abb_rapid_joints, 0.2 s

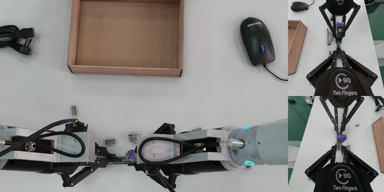R joints 87 -55 -80 73 -71 -56 23, 375 26 41, 0 67 -74, 100 0 0, 16. L joints -95 46 94 -64 51 60 -2, 376 74 45, 0 -66 -75, -100 0 0, 8. Camera 299 -2 847, 25 1 -97, 0 -100 -1
T_ROB_R: MoveAbsJ [87.5,-55.5,-80.2,73.4,-70.5,-55.8,23.0], vmax, fine, tool0;
T_ROB_R: g_MoveTo 16.2;
T_ROB_L: MoveAbsJ [-94.9,45.6,93.6,-64.4,50.7,60.4,-1.9], vmax, fine, tool0;
T_ROB_L: g_MoveTo 7.7;

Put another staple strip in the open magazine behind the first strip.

T_ROB_R: g_MoveTo 0.0;
T_ROB_L: MoveAbsJ [-94.6,46.3,93.9,-65.0,51.1,59.2,-2.6], vmax, fine, tool0;
T_ROB_L: g_MoveTo 2.3;
